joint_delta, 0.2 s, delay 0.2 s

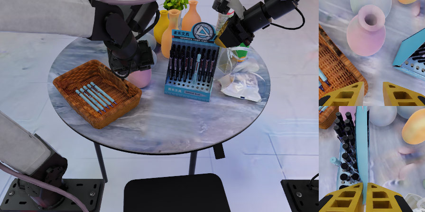R joints 19 96 77 -37 -33 -46, 366 -87 174, 26 66 -70, 95 -29 7, 1. L joints -38 77 53 -32 -18 -43, 298 138 136, 61 -9 -79, 11 -98 19, 19. Camera -202 71 493, 70 1 -71, 1 -100 -1

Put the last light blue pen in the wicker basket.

R502502503494514505499 L368494442640361535499
